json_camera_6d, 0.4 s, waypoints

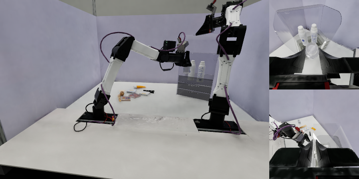R 404 -363 909, -79 -3 61, 59 -32 74, 9. L 363 -177 978, 88 -7 46, 46 30 -84, 45. Camera 403, 0 -95 -32
{"right": {"position": [0.404, -0.363, 0.909], "rotation": [-0.175, -0.946, -0.273, 0.588, -0.323, 0.742], "gripper": 0.009}, "left": {"position": [0.363, -0.177, 0.978], "rotation": [0.079, -0.952, -0.297, 0.460, 0.299, -0.836], "gripper": 0.045}}

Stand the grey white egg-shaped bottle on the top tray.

{"right": {"position": [0.403, -0.362, 0.910], "rotation": [-0.173, -0.945, -0.278, 0.577, -0.326, 0.749], "gripper": 0.000}, "left": {"position": [0.389, -0.180, 0.987], "rotation": [0.083, -0.958, -0.273, 0.481, 0.278, -0.831], "gripper": 0.026}}
